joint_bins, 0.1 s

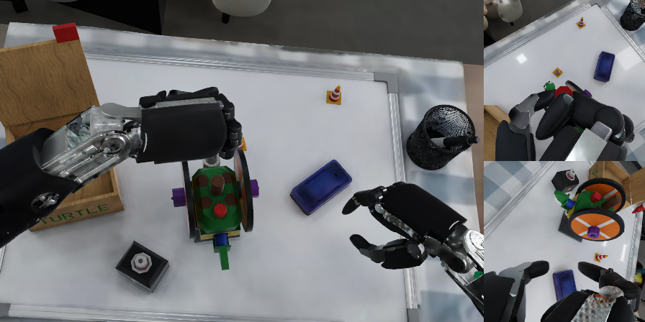R joints -62 -67 45 -104 -4 8 20, 361 -114 183, 7 70 -72, 73 45 51, 32, tips 16 18 147, -2 72 142, -6 41 89, -15 37 86, -37 37 81. L joints -79 53 -30 -96 -75 -41 -3, 431 85 315, 49 -28 -83, -48 -88 1, 18, tips 40 25 134, 55 67 123, 45 47 85, 53 47 79, 68 35 63. Camera 133 65 881, 39 -3 -92, 12 -99 8

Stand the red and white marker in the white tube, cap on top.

128 128 128 128 128 128 128 99 128 128 128 128 128 128 128 128 128 128 128 128 128 128 128 122 130 114 136 132 131 134 0 128 128 128 128 128 128 128 128 128 128 128 128 128 128 128
